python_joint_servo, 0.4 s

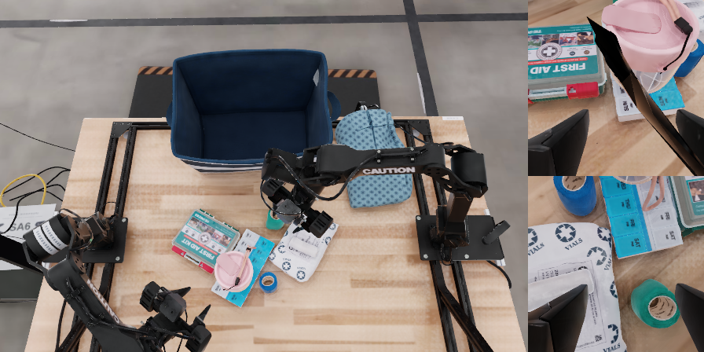R joints -8 107 86 -50 -18 -56, 12 -36 132, -26 34 -90, 65 75 10, 59. L joints -54 112 80 -74 -49 -114, -173 173 122, 60 -50 -63, -62 -78 4, 58. Camera -286 7 1015, 43 1 -90, 0 -100 -1
right.servo_j([-0.144, 1.862, 1.499, -0.878, -0.313, -0.977])
right.gripper.move(0.059)
left.servo_j([-0.947, 1.960, 1.394, -1.289, -0.859, -1.991])
left.gripper.move(0.058)

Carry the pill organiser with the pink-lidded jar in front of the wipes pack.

right.servo_j([-0.111, 2.033, 1.738, -1.056, -0.246, -1.059])
right.gripper.move(0.058)
left.servo_j([-0.923, 2.067, 1.537, -1.360, -0.768, -2.036])
